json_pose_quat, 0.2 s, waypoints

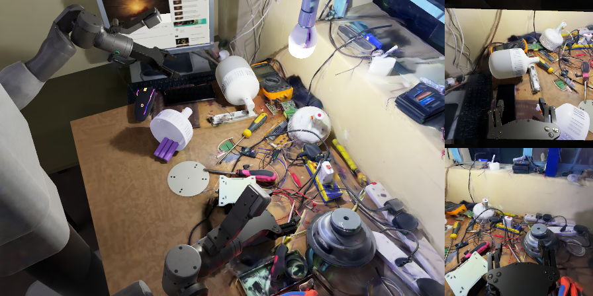R 472 -219 203, 95 15 -26, 16 -99 3, 72. L 467 323 193, 79 -24 -57, -28 -96 1, 72. Camera 207 -435 825, 30 53 -80, 87 -49 0
{"right": {"position": [0.472, -0.219, 0.203], "rotation": [0.037, -0.790, -0.076, -0.607], "gripper": 0.072}, "left": {"position": [0.467, 0.323, 0.193], "rotation": [0.070, 0.878, -0.124, 0.457], "gripper": 0.072}}

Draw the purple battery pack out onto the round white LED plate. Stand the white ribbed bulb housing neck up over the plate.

{"right": {"position": [0.470, -0.206, 0.200], "rotation": [0.049, -0.801, -0.080, -0.591]}, "left": {"position": [0.466, 0.321, 0.191], "rotation": [0.091, 0.882, -0.113, 0.449], "gripper": 0.046}}
